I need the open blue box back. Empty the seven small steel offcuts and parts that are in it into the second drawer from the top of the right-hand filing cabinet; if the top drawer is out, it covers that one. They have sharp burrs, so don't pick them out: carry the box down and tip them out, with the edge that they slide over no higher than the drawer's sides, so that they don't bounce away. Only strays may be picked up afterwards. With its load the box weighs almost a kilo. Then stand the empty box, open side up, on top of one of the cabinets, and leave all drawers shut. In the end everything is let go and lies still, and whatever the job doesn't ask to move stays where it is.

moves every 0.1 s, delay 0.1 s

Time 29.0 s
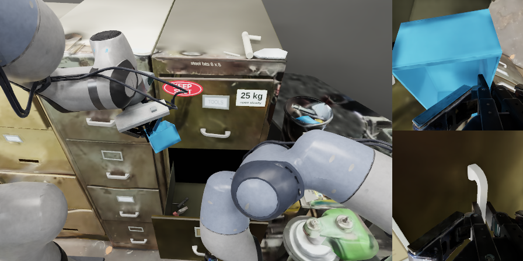C542 R512737348497542591484589458014e537599329 L463637395511599512408515463004e430514288

R503496507 L467426501531503520496
R503496507 L468431502531502519496
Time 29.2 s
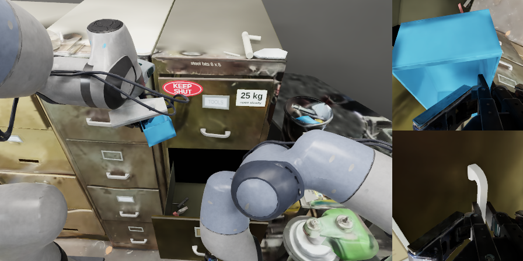C542 R512737348497542591484589458014e537599329 L459626396502597526406510469004e432518274

R503496507 L469435503530501517496
R503496507 L473446503526501514496
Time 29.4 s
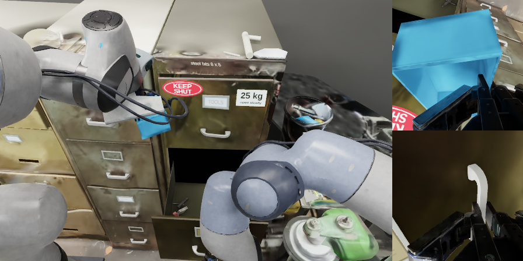C542 R512737348497542591484589458014e537599329 L456616397495592539404506473004e434524261

R503496507 L476455504523500511496
R503496507 L483471504516499507496
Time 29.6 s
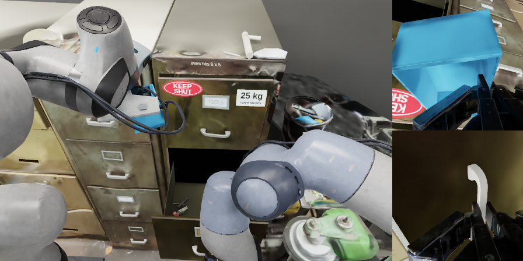C542 R512737348497542591484589458014e537599329 L453609397489587549403502475004e435530252

R503496507 L488483503511499504496
R503496507 L492490503507499502496
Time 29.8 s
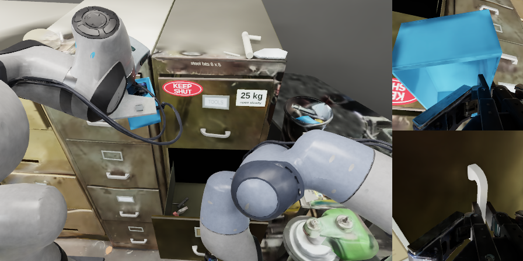C542 R512737348497542591484589458014e537599329 L451605397486583554403500475004e435534248

R502496507 L495493504506499501496
R503496507 L496493504506499501496
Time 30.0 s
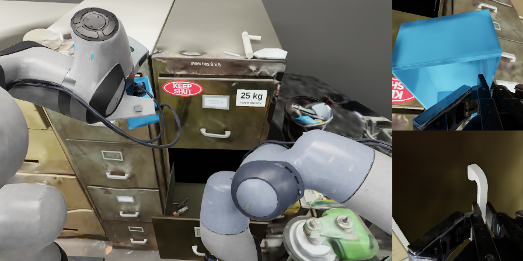C542 R512737348497542591484589458014e537599329 L450605397485582555403499475004e436535247

R503496507 L497493504506499501496
R502496507 L497494503505498500496
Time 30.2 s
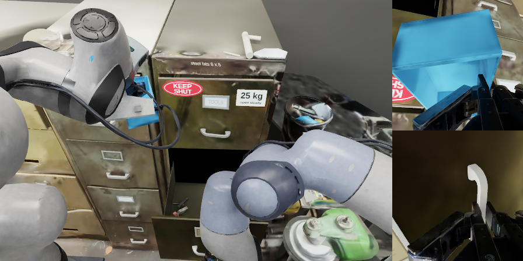C542 R512737348497542591484589458014e537599329 L450604398485582556403499476004e436535247

R502496507 L498495501503498500496
R503496507 L498497499
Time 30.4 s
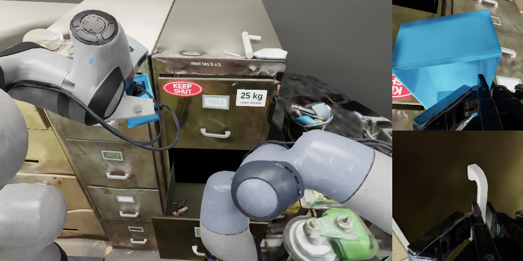C542 R512737348497542591484589458014e537599329 L450603398485580558403500475004e436535247

R503496507 L499498499
R503496507
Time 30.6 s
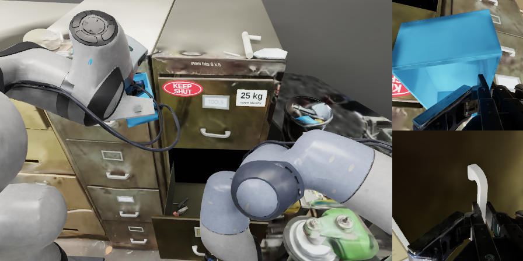C542 R512737348497542591484589458014e537599329 L449603398484580558403500474004e436536246

R503496507
R503496507
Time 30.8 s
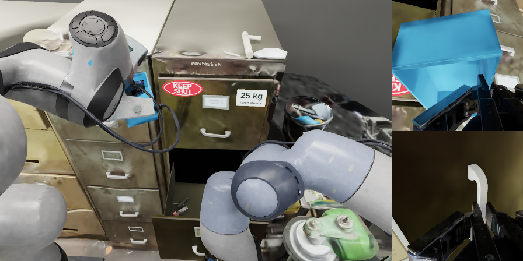C542 R512737348497542591484589458014e537599329 L449603398484579559403500474004e436536245

R503496507
R503496507
R503496519 L506490497499502500496
R504496532 L512479493498504500496
R505496553 L521460491497507500496
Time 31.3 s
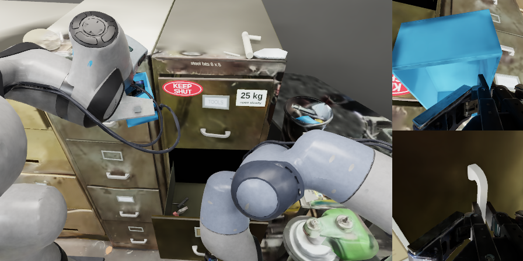C542 R512737348497542591484589458014e537599329 L450602398484579559403500474004e435537245

R507496573 L528444489496510500496
R508496589 L530433493496512500496
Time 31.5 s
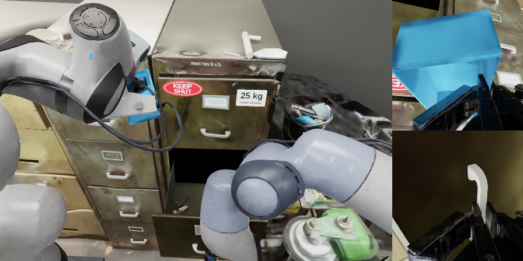C542 R512737351497542591484589458014e537598330 L453598397486580559403500477004e434538244

R508497600 L529429498495513500496
R509497605 L527433512494512500496
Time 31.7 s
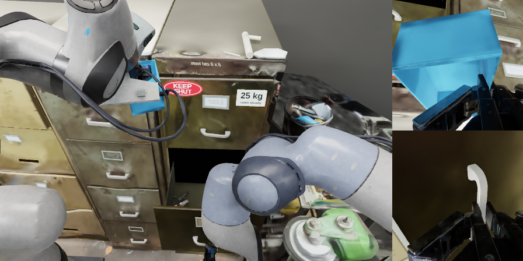C542 R512737360497542591483589458014e538596333 L458587395489580559402500482004e431538242

R508497604e520489531 L525438524494511500496
R508497600e519492527 L524451543492510500496
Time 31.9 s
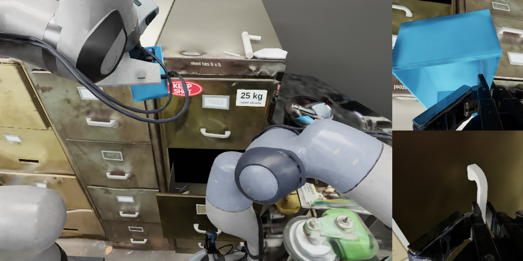C542 R513737373497542591483589458013e541595337 L461576395492580560401500487004e430537243

R508497593 L523464560491509500496
R507497587 L522478575489507500496
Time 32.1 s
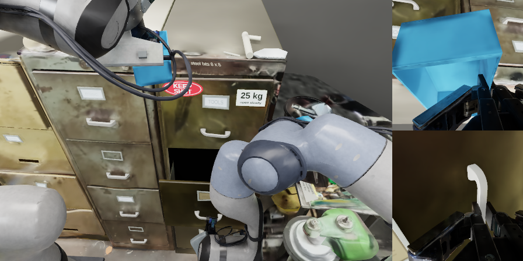C542 R514737386497542591483589458013e544594341 L465568398494579561400499491004e431534247

R507497583 L522487584489506499496
R506497579 L524495588490505500496
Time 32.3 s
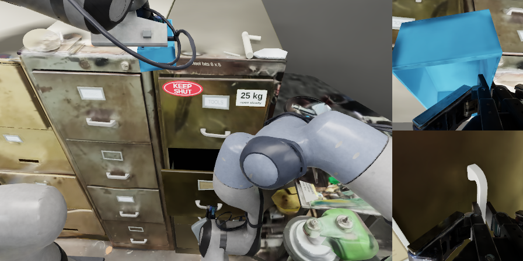C542 R515737398498542591483589458013e546594345 L467563406494581559400498493004e433528255

R506497577 L525498588491504499496
R505497569 L527500588493503499496
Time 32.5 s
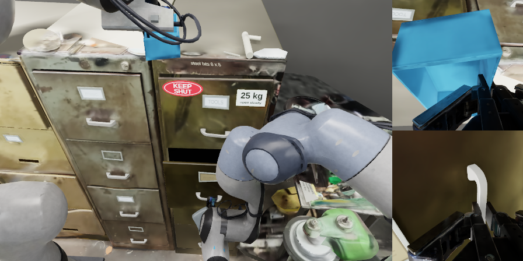C542 R515737408498543590483589458014e549594348 L470563417493582556400496494004e435521267

R505497562 L527501587495502498496
R504497553 L528504586496501497496
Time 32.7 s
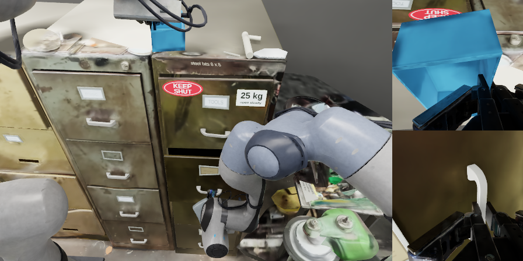C542 R515737416498543590483589457014e551595350 L472563428492583555400493495004e436517280

R504497546 L528507586497501496496
R503497538 L527511583499499495496
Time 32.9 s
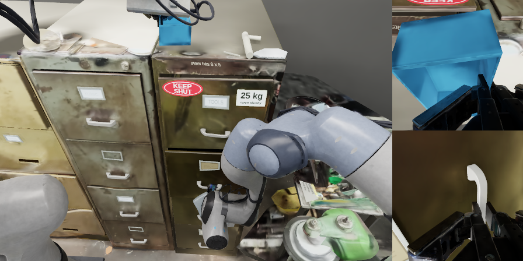C542 R516737421498543590483589457014e552596352 L476563438489583555401490495004e435515292

R503497532 L526513581499498494496
R503497528 L522516569499498493496
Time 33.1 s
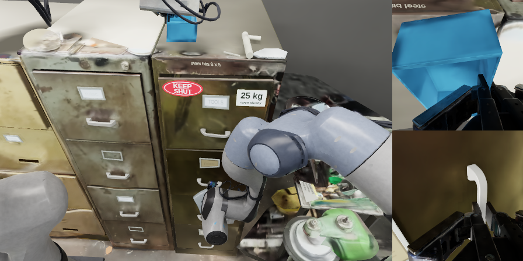C542 R516737424498543590483589457014e553596352 L480565448486581557401487494004e432514305

R502496527 L518518559498498492496
R502496528 L510522544497498493496
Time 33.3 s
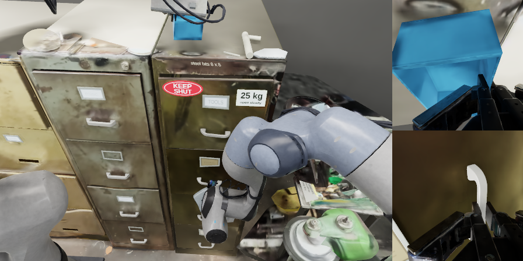C542 R516737426498543590483589457014e554597353 L483567457486579559401488493004e426514318

R503496530 L505524530496498494496
R503496532 L500525519496498496496
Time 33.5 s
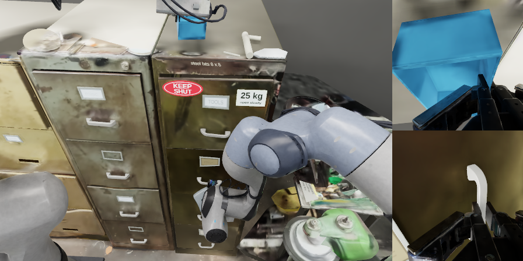C542 R516737426498543590483589457014e554597353 L486570462488580559401491493004e423516327

R503496534 L497524513497498497496
R503496532 L495521510497499498496
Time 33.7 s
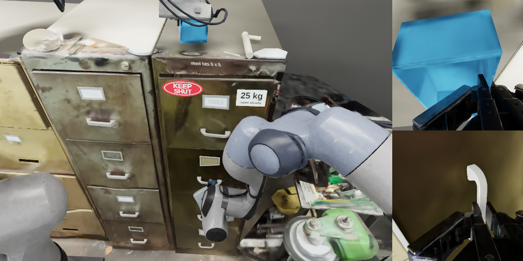C542 R516737427498543590483589457014e554597353 L487573464489580558401492492004e422517330

R503496529 L494520510497499498496
R502496526 L494518510498499497496
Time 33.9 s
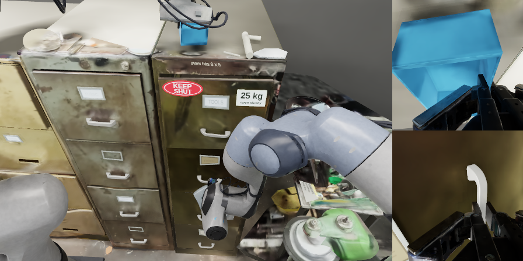C542 R516737428498543590483589457014e554597353 L487575463488581558401491492004e421517331

R502496524 L495517511498499497496
R502496522 L496515512498500497496
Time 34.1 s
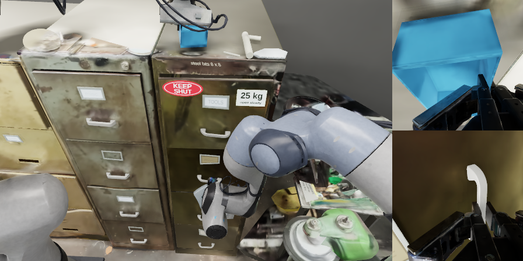C542 R516737429499543590483589457014e554597353 L486576463488581558401491492004e421517331

R502496522 L496514512498500497496
R502496517 L497512512498500497496
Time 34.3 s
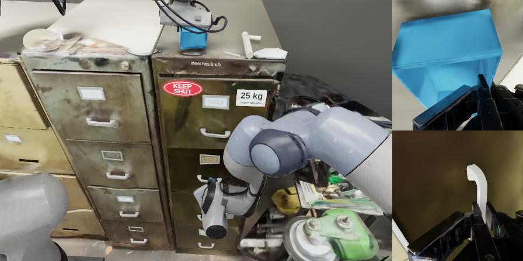C542 R516737429499543590483589457014e554597353 L486577463487581558401491491004e421517331

R501496512 L497511512498500496496
R501497507 L497511512498500496496
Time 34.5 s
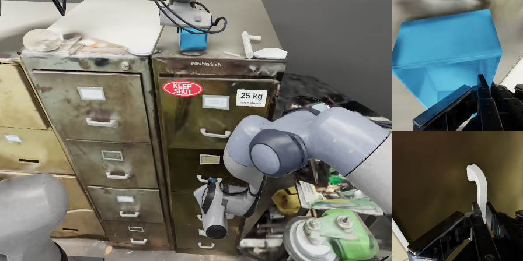C542 R516737429499543590483589457014e554597353 L486578463487581558401490492004e421518331

R501498503 L497510512498500496496
R501497502502499500529 L496510511498499497532
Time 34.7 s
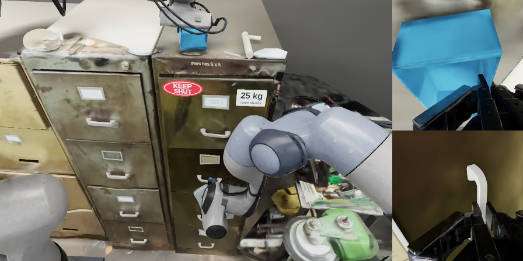C542 R516737429499543590483589457014e554597353 L486578463488581558401491492004e421518331

R501497502502499500529 L496509511498499497532
R501497502502499500529 L497508510498500497532
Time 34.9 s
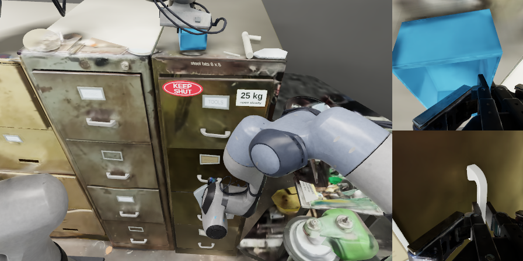C542 R516737429499543590483589458018e554597353 L486578464488581558401491491011e421518331

R500499499501499500521 L499509506497500498519
R498497488499498501509 L501500501497501499507
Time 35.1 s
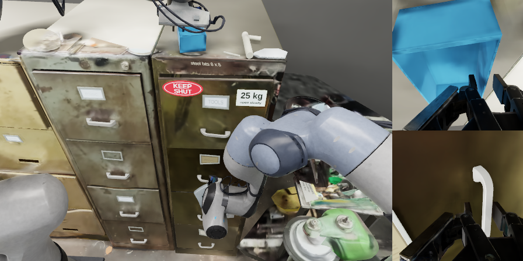C542 R517736430499541591483590460038e554597353 L485578466489581558401493491033e421518332

R497492479 L502488497
R497485469 L501474493
